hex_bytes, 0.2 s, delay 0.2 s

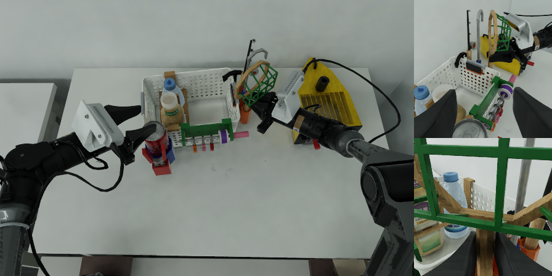R 96 695 454, -82 14 56, 56 0 83, 14. L -144 550 314, 76 29 58, 61 0 -80, 49. Camera 854, -2 90 44, 100 3 0

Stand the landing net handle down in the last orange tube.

7A680180B800800800FFF800800800800800800732
